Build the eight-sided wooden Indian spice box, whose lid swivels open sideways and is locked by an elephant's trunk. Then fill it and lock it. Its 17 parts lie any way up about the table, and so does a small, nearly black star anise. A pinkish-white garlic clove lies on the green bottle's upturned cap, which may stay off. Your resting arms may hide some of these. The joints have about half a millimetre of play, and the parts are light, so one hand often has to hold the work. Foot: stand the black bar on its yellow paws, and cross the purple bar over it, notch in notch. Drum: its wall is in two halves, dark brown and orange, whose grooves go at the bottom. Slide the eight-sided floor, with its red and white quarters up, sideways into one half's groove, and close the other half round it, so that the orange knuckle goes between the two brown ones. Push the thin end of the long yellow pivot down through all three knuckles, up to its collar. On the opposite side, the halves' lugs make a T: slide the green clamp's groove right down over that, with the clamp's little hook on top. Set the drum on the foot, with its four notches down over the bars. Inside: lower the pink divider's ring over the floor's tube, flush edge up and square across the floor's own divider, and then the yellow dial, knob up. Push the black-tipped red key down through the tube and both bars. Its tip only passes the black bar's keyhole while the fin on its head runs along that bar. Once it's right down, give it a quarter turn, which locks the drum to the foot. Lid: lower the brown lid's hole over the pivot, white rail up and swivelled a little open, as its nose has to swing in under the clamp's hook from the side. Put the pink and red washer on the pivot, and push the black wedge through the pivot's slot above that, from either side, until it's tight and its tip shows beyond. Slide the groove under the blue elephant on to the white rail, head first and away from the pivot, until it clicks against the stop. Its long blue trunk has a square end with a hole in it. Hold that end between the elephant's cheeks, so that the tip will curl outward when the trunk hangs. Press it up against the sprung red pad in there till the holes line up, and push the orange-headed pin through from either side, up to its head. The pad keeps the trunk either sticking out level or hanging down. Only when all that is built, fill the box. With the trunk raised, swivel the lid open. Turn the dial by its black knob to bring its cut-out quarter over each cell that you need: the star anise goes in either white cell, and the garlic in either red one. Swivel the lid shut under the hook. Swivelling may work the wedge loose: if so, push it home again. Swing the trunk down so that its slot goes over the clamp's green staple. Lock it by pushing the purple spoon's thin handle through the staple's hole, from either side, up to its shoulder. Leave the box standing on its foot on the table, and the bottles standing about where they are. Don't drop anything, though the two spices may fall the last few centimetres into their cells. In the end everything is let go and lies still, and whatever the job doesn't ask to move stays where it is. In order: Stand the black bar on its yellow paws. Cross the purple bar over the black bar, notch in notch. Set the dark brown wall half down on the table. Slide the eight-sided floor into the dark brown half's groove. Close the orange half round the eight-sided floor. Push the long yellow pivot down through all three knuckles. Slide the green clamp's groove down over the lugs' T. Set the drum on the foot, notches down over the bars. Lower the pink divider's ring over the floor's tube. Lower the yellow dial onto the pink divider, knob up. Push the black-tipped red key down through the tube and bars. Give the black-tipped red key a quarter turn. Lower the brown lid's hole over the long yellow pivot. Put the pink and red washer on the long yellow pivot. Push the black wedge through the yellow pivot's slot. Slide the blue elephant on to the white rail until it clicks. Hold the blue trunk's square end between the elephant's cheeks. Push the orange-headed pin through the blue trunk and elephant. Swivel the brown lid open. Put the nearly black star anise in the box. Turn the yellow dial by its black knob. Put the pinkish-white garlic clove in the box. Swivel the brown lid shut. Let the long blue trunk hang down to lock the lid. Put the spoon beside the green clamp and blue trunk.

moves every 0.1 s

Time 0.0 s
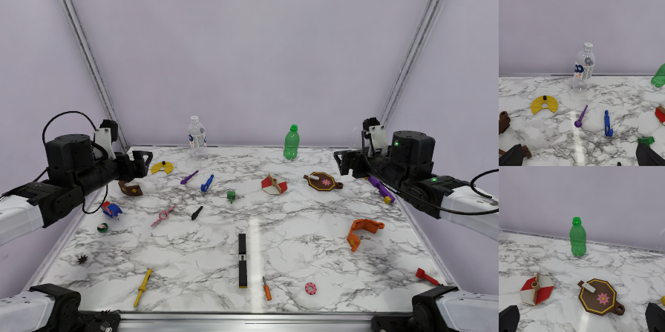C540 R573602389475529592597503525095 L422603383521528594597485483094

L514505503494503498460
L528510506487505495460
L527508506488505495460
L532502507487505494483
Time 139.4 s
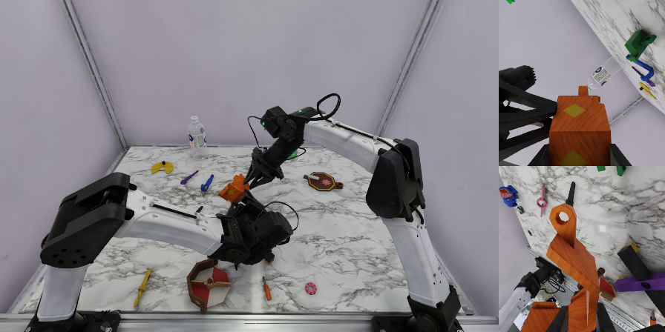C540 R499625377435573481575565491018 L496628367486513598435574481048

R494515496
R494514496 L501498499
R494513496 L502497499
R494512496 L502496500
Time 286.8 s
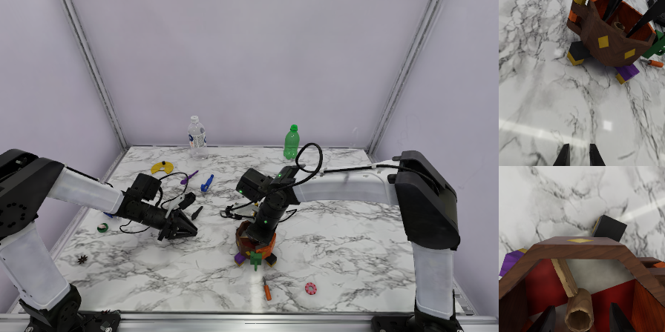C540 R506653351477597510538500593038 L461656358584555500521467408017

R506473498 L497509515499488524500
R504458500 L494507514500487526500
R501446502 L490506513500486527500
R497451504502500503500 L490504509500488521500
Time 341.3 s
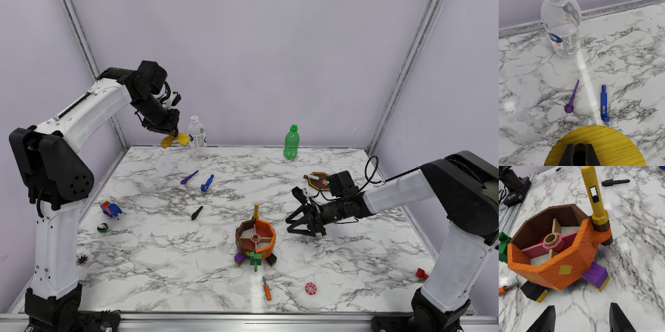C540 R530650360410543494508531595039 L441607418518585549597493476012

L527501474495488498490
L519499479496489498490
L522501477496490499490
L522501476496489499490
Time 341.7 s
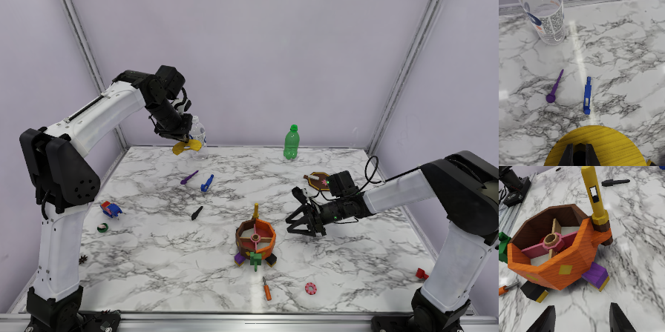C540 R530650360410543494508531595039 L451609412516588545598491483012

L525503473495487500490
L517502479497489500490
L520504476497489500490
L520505476497488500490
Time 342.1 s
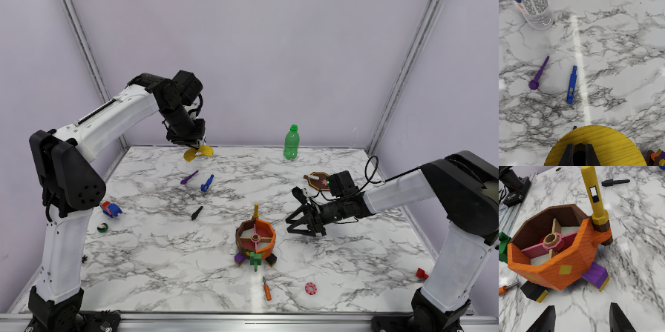C540 R530650360410543494508531595039 L460610405513589543599490491012

L522509472496486501490
L513507478497489502490
L516508475497489502490
L516510474497488503490
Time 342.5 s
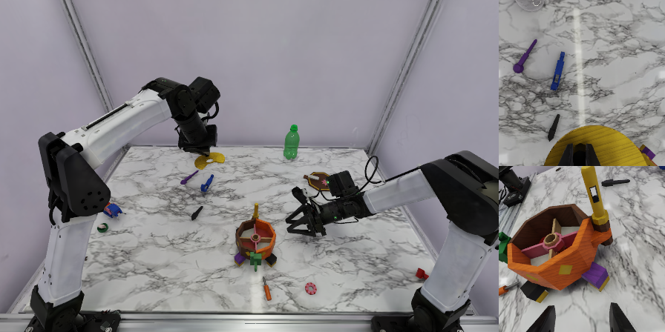C540 R530650360410543494508531595039 L469612397511590542599489499012

L518512470497486503490
L511512477497488504490
L514513474498489504490
L513515473498488504490
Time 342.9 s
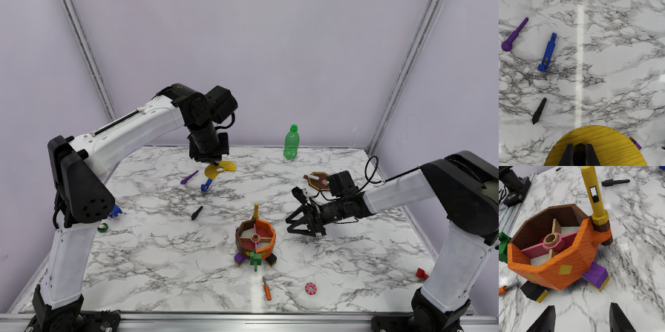C540 R530650360410543494508531595039 L477613388507591541599489507012

L515515470499486505490
L508513477499488505490
L510515473500489505490
L510513473501488505490
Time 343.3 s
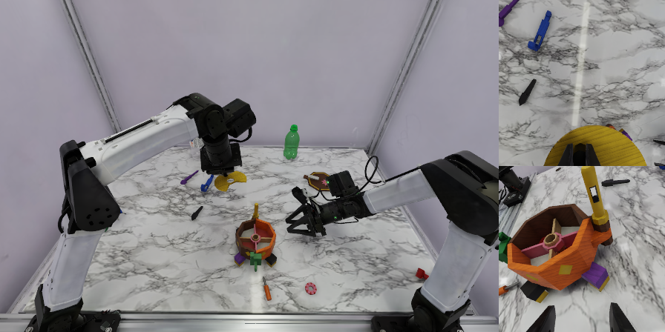C540 R530650360410543494508531595039 L484616379503591540599491514012

L512512469503486505490
L506511477502488505490
L508512473503489505490
L507511473504488505490
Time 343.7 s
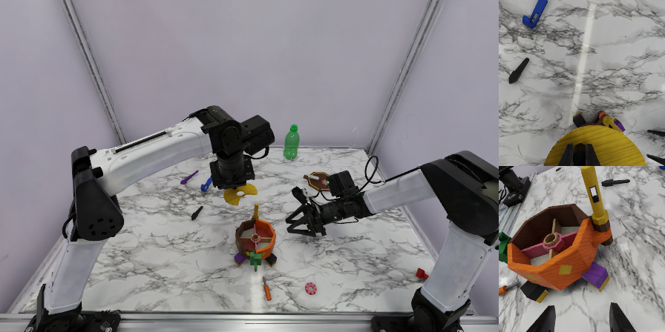C540 R530650360410543494508531595039 L491618369499591542597491522012

L508510470506487505490
L503510477505489505490
L506515476505491505490
L506518478506490506490
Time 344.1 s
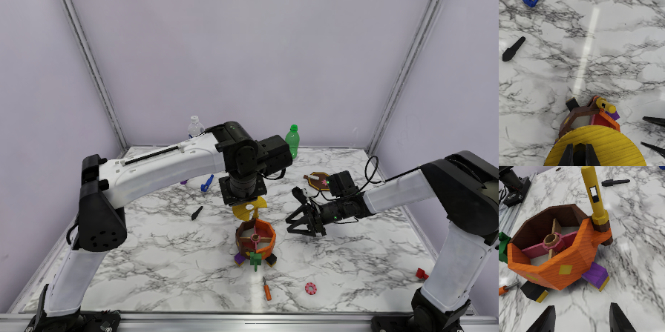C540 R530650360410543494508531595039 L497621359496589545596491528012

L507523478507489507490
L506533486505491509490
L504533494503494509490
L501526504503495507490
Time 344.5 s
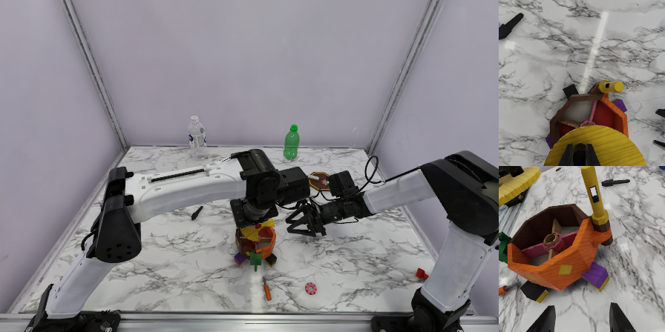C540 R530650360410543494508531595039 L502632352487588545595497532012

L496514509503496505490
L496509510504497504490
L496507510504498504490
L497509510503498504490
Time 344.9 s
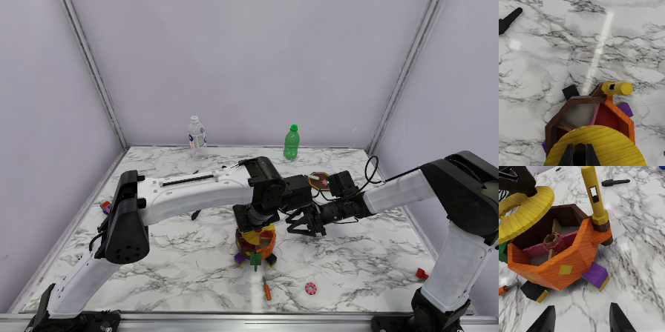C540 R530650360410543494508531595039 L502636353484588545594499534012

L497511509503498504490
L497508509503499504490
L496505508503499503490
L495505508503499503490
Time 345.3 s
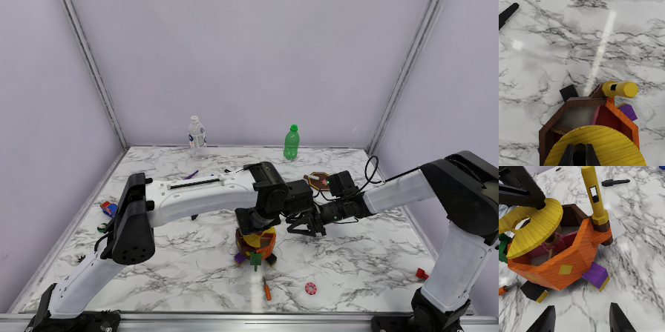C540 R530650360410543494508531595039 L503639353483588544594501534012

L495507508503499503490
L494509508503499503490
L492509507503499504490
L491509506503499505490
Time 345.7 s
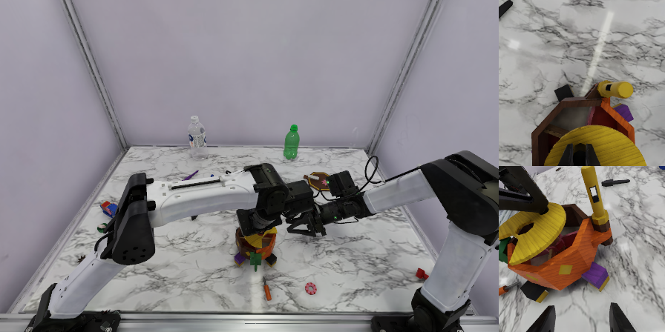C540 R530650360410543494508531595039 L504640354485588545594499534012

L490506506503499505490
L490504506503499505490
L490504506502499505490
L489504505502499505490
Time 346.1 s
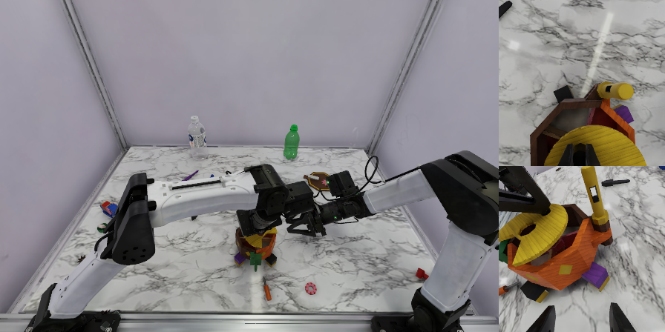C540 R530650360410543494508531595039 L504641354484588546594499534012

L490504505502499505490
L492503504501499504490
L495500504
L496499503
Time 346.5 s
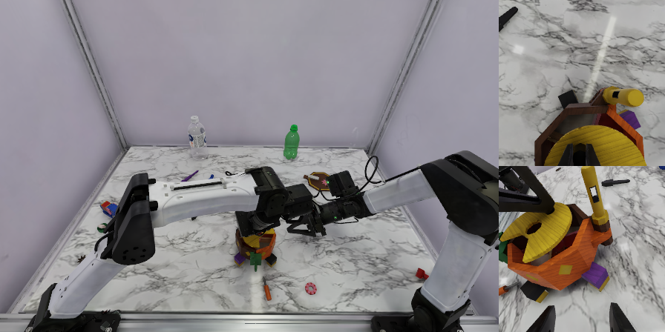C540 R530650360410543494508531595039 L502642355481586547594501535012

L497500502
L498500501
hold
hold
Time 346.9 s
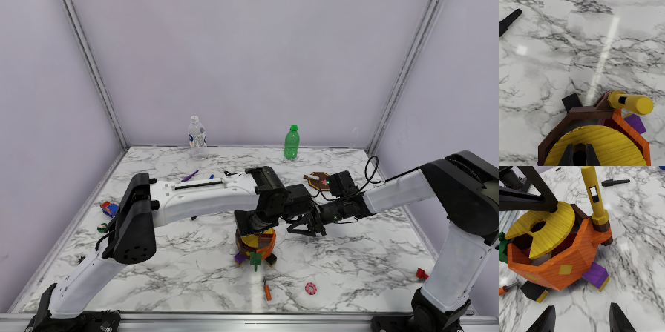C540 R530650360410543494508531595039 L501642355479586546594503535012

L502498499
L502497500
L502497500
L502497500
L502497500
L501498501
L501499502501500498490
L500500502
hold
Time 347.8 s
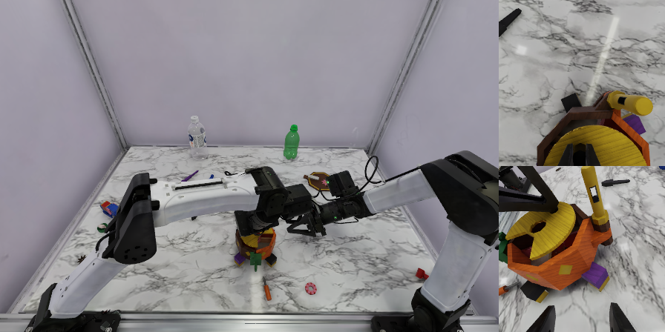C540 R530650360410543494508531595039 L501642355480586547594503535012

L499501501501500498490
L498501500
L498501500
L499498500501501497490
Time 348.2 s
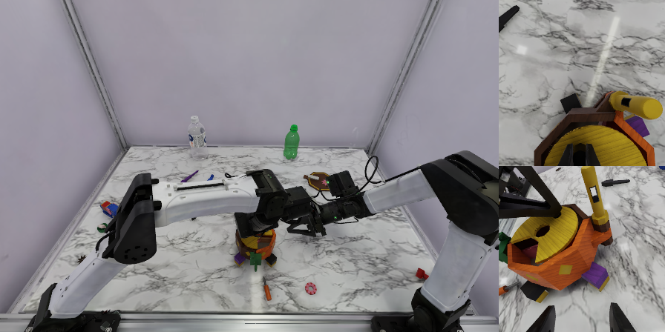C540 R530650360410543494508531595039 L501644355479586546593503535012

L499496500501501497490
L499494500501501497490
L500490500501501497490
L500489500501501497490
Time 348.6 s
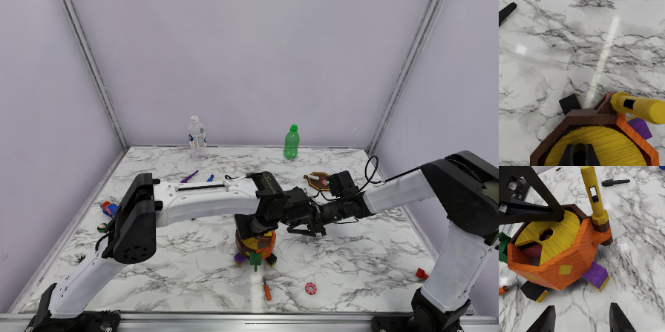C540 R530650360410543494508531595039 L501646355480586547593503535012

L499489500501501497490
L499490500
L499494500
hold
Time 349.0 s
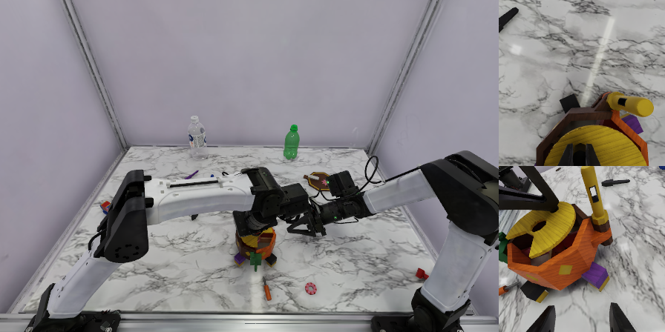C540 R530650360410543494508531595039 L501642355483586548594499535012

L500504500
L500505500
L500504500
L500504500
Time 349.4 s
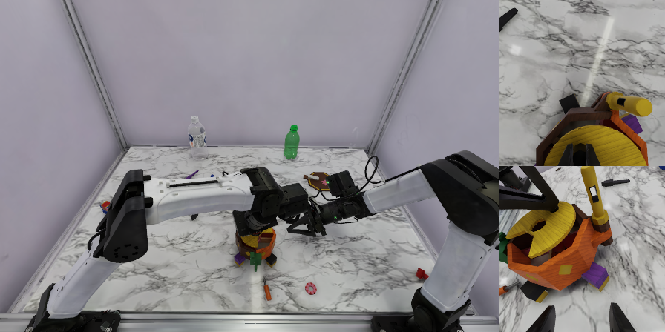C540 R530650360410543494508531595039 L501642355483586548594499535012

L500504500
L500504500
L500504500
L500504500
L500504500
L500503500
L500503500
L500503500
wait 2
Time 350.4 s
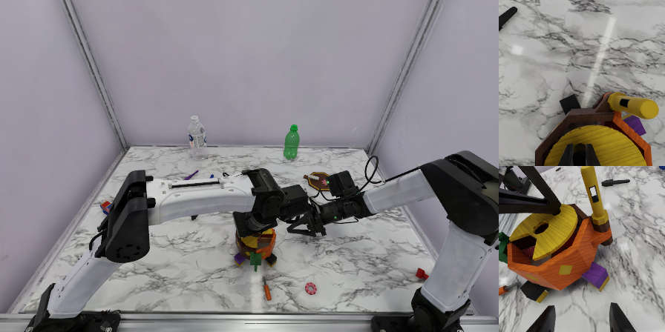C540 R530650360410543494508531595039 L501643356482586548594500535012

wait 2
L500501500
L500502500
L500504500
L500505500
L500507500
L500508500
L499508500
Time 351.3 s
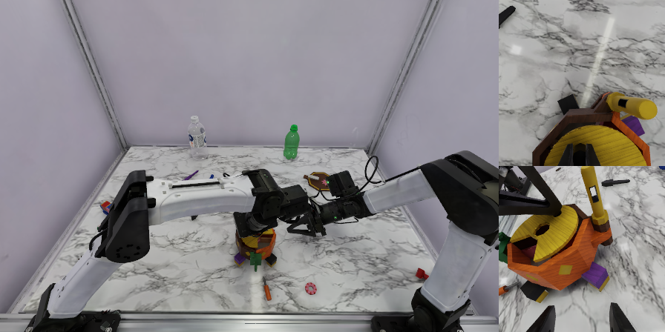C540 R530650360410543494508531595039 L501644356483586548594499535012

L499507499
L498507499
L498506499
L498506499
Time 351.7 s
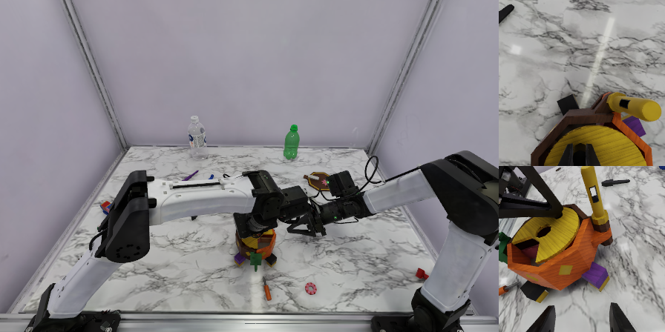C540 R530650360410543494508531595039 L501645356483586548594499535012

L498504499
L498504499
L498504499
L498503499
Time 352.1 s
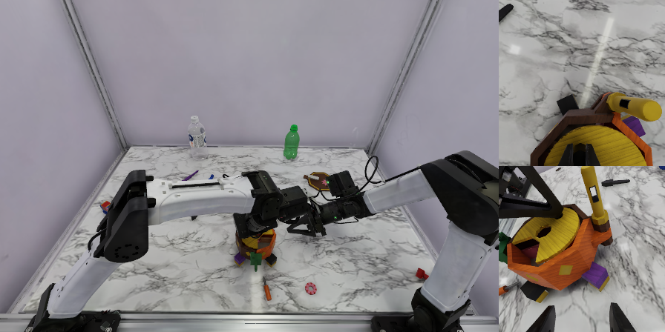C540 R530650360410543494508531595039 L501645356483586548594499535012

L498503499
L498503499
L498503499
L498503499
L498503499
L498503499
L499501499
L500499499499500500490
L500497499
L499494499499500501490
L499492499
L498490499499500502490
L498490499
L500490500
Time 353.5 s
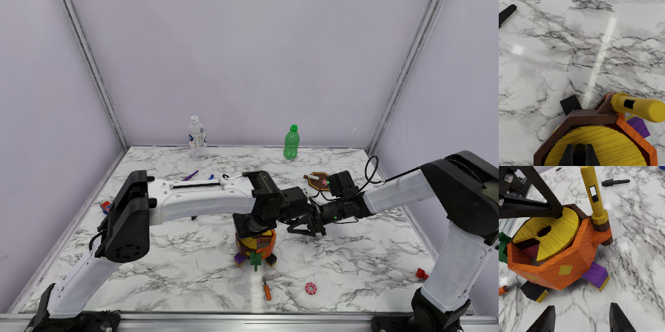C540 R530650360410543494508531595039 L501645355482586547594501535012

L501489500
L501489500
L501489500
L501489500
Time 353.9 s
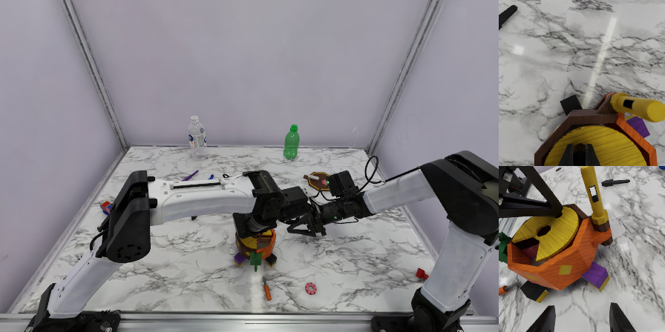C540 R530650360410543494508531595039 L501644355481586547594501535012

L501490500
L501494500
L501498500
hold
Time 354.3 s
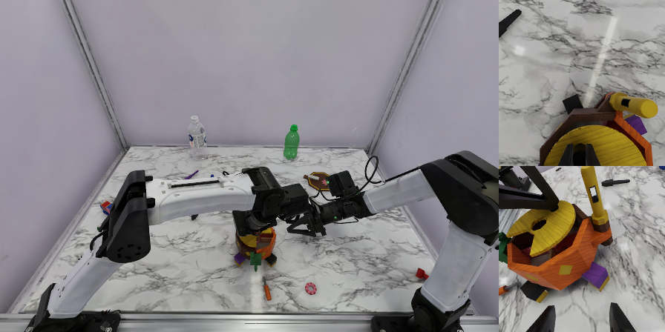C540 R530650360410543494508531595039 L500642355481586547594502535012

L502500500
L502500500
L502500500
L502500500
L502500500
L502500501
L502500500
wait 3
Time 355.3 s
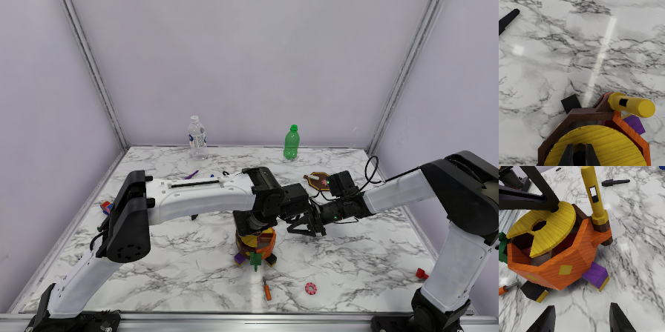C540 R530650360410543494508531595039 L501642355482586547594501535012

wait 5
L500500500
L500501500
L500502500500501500490
L500503500
L500503500
L498504500
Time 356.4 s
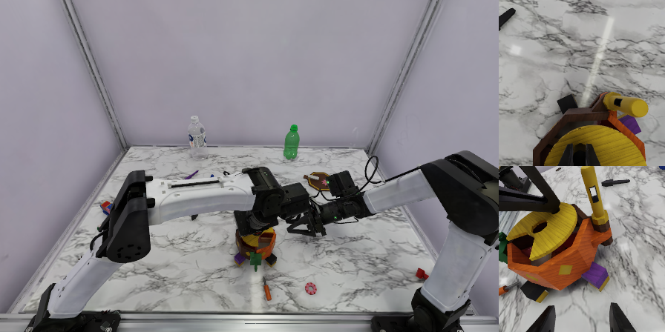C540 R530650360410543494508531595039 L502642356483586548594499534012

L497504499
L497504499
L496503499
L496503499
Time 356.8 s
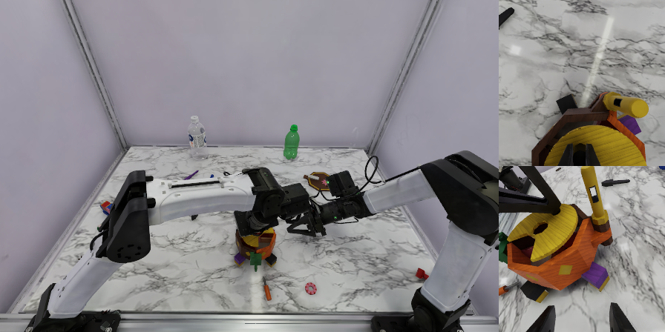C540 R530650360410543494508531595039 L502643356483586548594500534012

L497503499
hold
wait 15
L499499500
L499501500
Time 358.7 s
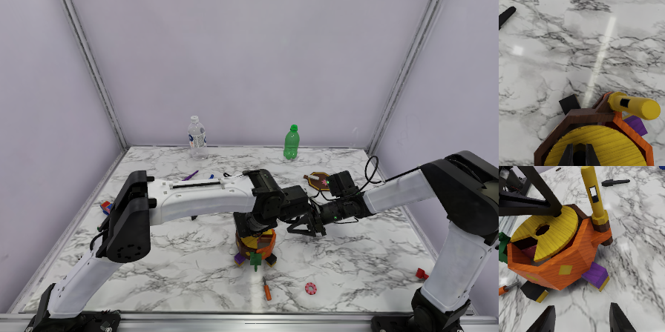C540 R530650360410543494508531595039 L501644355482586547594501534012

L499502501
L500501501
L500503501
L500504501
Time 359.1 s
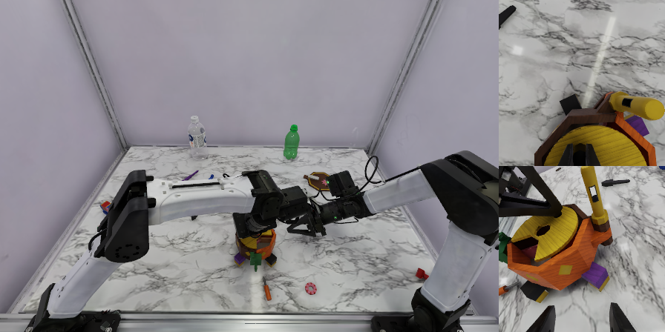C540 R530650360410543494508531595039 L501644355482586547594501534012

L500504501
L500504500
hold
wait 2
L501504500501501500490
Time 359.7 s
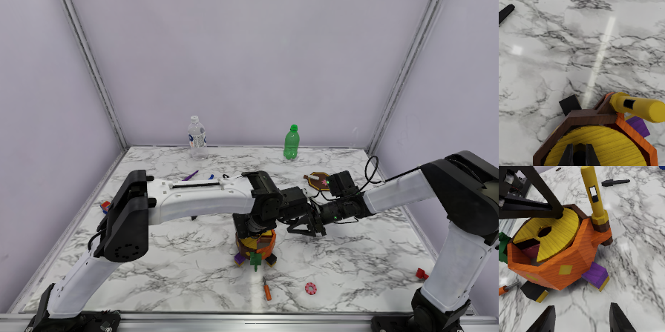C540 R530650360410543494508531595039 L501645356482586547594501534012

L501507499
L502509499
L503505498
L503503498
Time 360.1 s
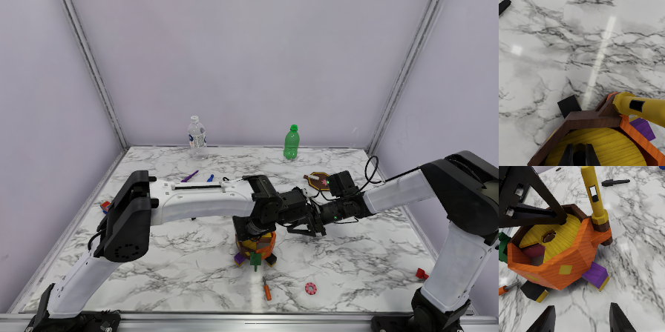C540 R530650360410543494508531595039 L501648356482586547594501534012

L502503499
L502504498
L502504498
L502502498
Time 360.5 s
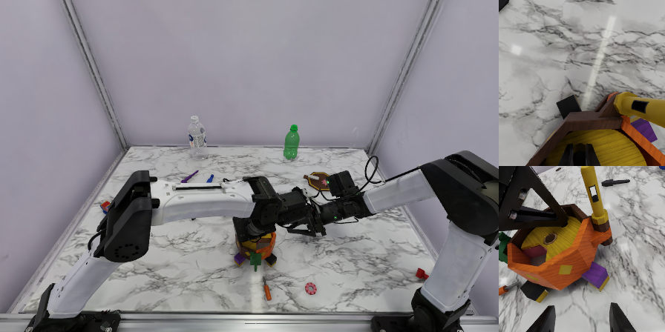C540 R530650360410543494508531595039 L501649356483586548594500534012

L502501498
L502501498
L502501498
L502501498
L502501498
L501501499
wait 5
L500501500500500500514
L500501500500500500508
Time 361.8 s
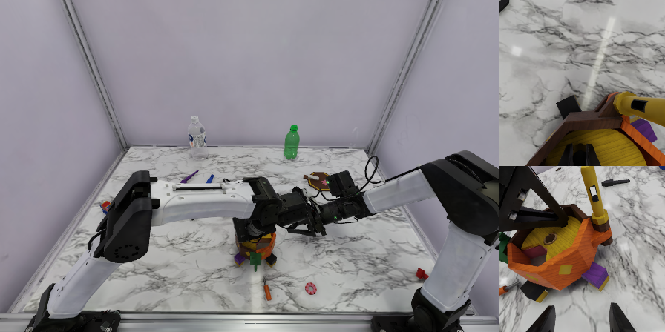C540 R530650360410543494508531595039 L501649356483586548594500534017

L500501500500500500507
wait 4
L501498499
L501498499
L501498499
L501498500
L500498500
L500498500
L500498500
L501498500
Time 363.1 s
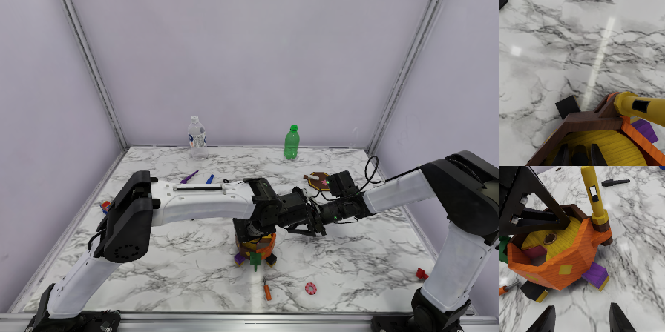C540 R530650360410543494508531595039 L501649356483586548594500534020

L501498500
L501498500
hold
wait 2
R506486503502502499500 L501496498
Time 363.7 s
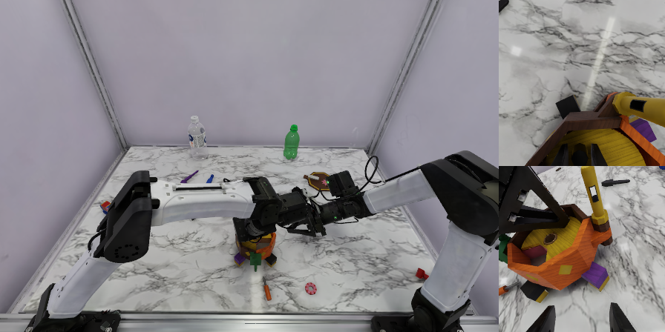C540 R530650360410543494508531595039 L501649356483586548594500534020

R511472506503503498500 L502491495
R511472506503504498500 L502491495
R522477513507507496500 L500489494
R533489517509510493500 L497487494499500501500
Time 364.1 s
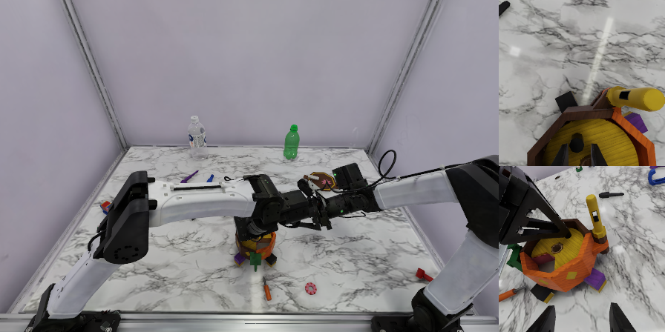C540 R533642361410543499512527595039 L502646354483586548594500533020

R541497519509512490500 L496484495498501501500
R546499517510513488500 L487479503497503500500
R547502512509512487500 L477476510495506500500
R547506508508511486500 L470473514493509500500
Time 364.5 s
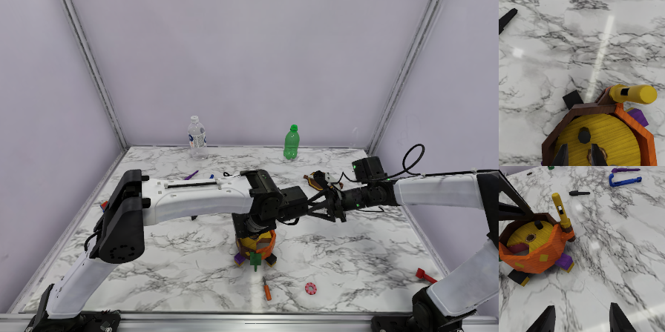C540 R546638368414549516526515595039 L499641354483587547596503529020

R549510503506511486500 L463470519492510498500
R549513498505510485500 L461472522493512497500
R549512496505510485500 L461478519492514497500
R536512495503507487500 L475487512494513498500
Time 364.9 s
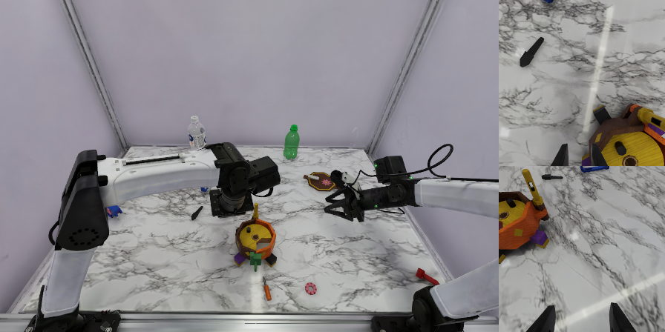C540 R560638370423556530539503592039 L486632360487589543598504522020

R536512493503507487500 L476489510495514497500
R538513490502507486500 L473491508496515497500
R546513489502509485500 L463490509495517497500
R537511490501507487500 L472487510497513495500
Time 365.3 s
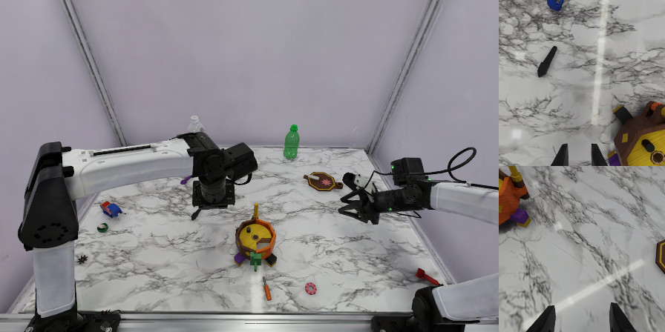C540 R571638370432561540546494589039 L475629363491592539599505510020

R536513486500507486500 L473486509499515494500
R537515482499507485500 L472491505499517494500
R545516479499509484500 L464495502499519495500
R535513483499507487500 L473494504500515495500
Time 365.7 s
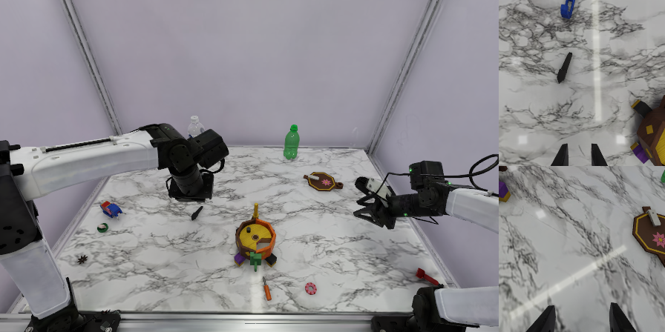C540 R582638367443567548552484584039 L464625364498592538600503498020

R534515480497506486500 L476493503502517494500
R534517475496505485500 L477497501503519495500
R542518471495508483500 L468502498503520495500
R544518466495508482500 L466499498506520495500
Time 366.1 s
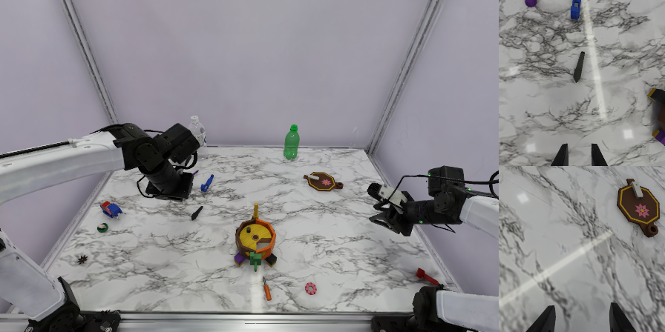C540 R593639363457572554556475579039 L453623363506592539599501484020

R541519462493507482500 L470498497508521494500
R538521459491507482500 L474500496509522495500
R526520467491504487500 L487502499506518496500
R523520465490503487500 L489504499507518497500
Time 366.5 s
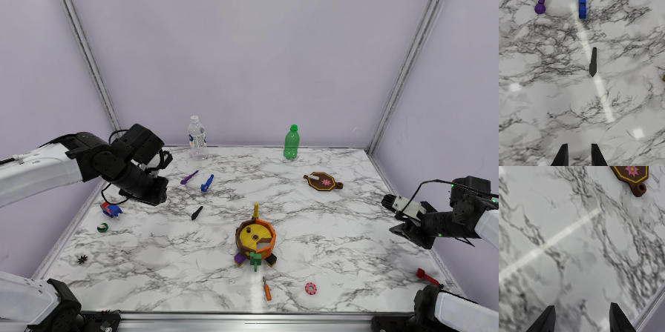C540 R604641355473578556558467574039 L442622360513589543595500470020

R523520462489504487500 L490507499509518497500
R527521455488506485500 L482511495510518497500
R520518463489504488500 L487505497509515496500
R516519460487503489500 L499500503507511496500
